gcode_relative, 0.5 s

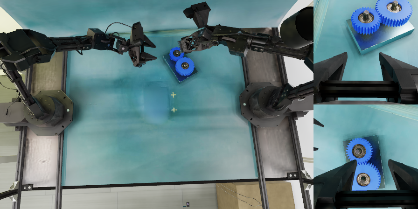R 242 -143 150, 36 26 -90, 34 -93 -13, 50. L 246 3 85, 3 -85 -53, -100 -5 1, 50. Camera -158 9 884, 20 -1 -98, -4 -100 0

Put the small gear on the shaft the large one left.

T1 G91 G1 X-1.9 Y-2.9 Z4.7 A0.0 B0.0 C0.0 S50.2
T2 G91 G1 X-1.0 Y2.9 Z1.5 A0.0 B0.0 C0.0 S50.1
